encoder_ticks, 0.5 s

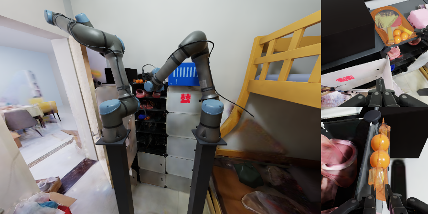R joints -27 -109 -113 24 54 -79, 561 159 339, 86 44 -24, 22 10 97, 18. L joints -31 -106 -50 -294 -56 -90, 439 472 527, 50 -31 -81, -53 -85 0, 0. Camera -562 6 387, 95 0 -30, 0 -100 0
1744,806,760,2318,2662,1150,18,1691,844,1484,-1297,1416,1019,0

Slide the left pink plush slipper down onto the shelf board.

1733,846,784,2158,2691,1195,30,1691,844,1484,-1297,1416,1019,0
